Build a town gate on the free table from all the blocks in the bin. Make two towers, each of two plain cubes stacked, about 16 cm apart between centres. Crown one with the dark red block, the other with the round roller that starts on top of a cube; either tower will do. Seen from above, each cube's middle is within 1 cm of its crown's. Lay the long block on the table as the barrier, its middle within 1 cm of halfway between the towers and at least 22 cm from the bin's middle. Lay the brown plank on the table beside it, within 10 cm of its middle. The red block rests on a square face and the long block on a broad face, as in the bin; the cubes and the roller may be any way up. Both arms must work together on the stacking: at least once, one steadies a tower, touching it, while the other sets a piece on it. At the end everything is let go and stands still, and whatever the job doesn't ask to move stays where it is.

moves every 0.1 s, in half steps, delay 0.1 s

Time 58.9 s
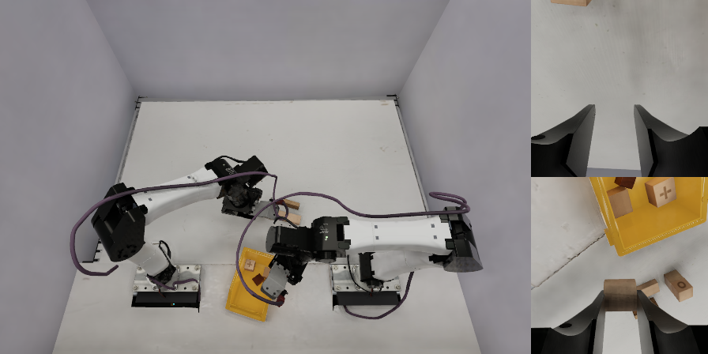C562 R514710300465594496421473555029 L472717341514598511475515404040

R587500515496538515490 L452484487513508476500
R588502519494540511490 L456484476511508480500
R590508521491542509490 L457484468511508482500
R581510526489542508490 L467484456510508484500
R573512526487538506490 L470486446508506489500
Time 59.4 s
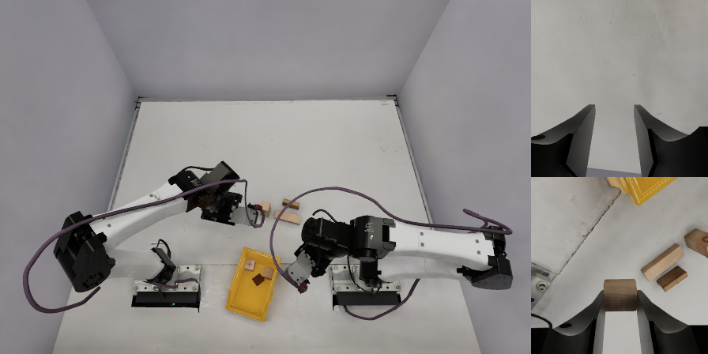C562 R530710305455589505439466572029 L460715336523596517476523405040

R556512524484534504490 L481486438505506493500
R542514522484528502490 L488490431
R526512524484524502490 L498494430
R515510530484524504490 L500498433499496504500
R498512541482530505490 L509500440499492504500
